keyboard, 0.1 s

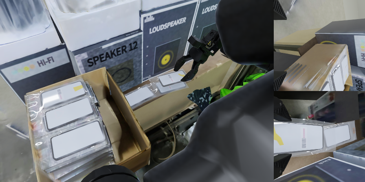R 209 688 650, -56 81 -20, -32 1 95, 75. L -418 525 49, 2 57 82, 100 -4 1, 108. Camera 778, -2 78 62, 100 2 0

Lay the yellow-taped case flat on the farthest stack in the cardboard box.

R> a3 r27 s4 q1 x40
